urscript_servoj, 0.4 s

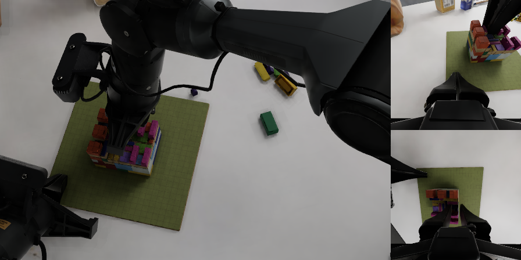R joints 56 124 -90 10 55 -28, 318 17 56, 0 17 -98, 88 -47 -9, 19. L joints -32 103 -15 1 -43 2, 271 132 13, 62 -40 -68, -54 -84 0, 0. Camera 8 -3 688, 39 -9 -92, -27 -96 -2
servoj([0.9747, 2.1727, -1.5743, 0.1782, 0.9654, -0.4841]) # right
rq_move(207) # right
servoj([-0.5591, 1.8019, -0.2643, 0.0171, -0.7451, 0.0282]) # left
rq_move(255) # left

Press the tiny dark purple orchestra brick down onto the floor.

servoj([0.9746, 2.1514, -1.6040, 0.1674, 1.0132, -0.4713]) # right
rq_move(204) # right
servoj([-0.5597, 1.7974, -0.2659, 0.0166, -0.7084, 0.0248]) # left
